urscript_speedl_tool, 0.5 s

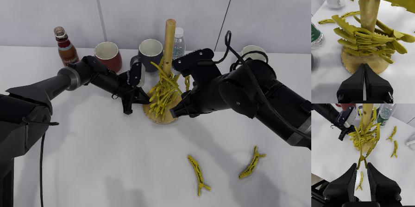R 88 477 302, -21 89 41, 89 0 45, 23. L -15 675 430, 72 70 1, -1 2 -100, 0. Camera 695, 2 85 53, 100 -2 0

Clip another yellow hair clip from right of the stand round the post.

speedl(in_tool([0.023, 0.004, 0.014, 0.00, 0.00, 0.00]), a=5) # right
rq_move(255) # right
speedl(in_tool([0.000, 0.000, 0.000, 0.00, 0.00, 0.00]), a=5) # left
rq_move(255) # left
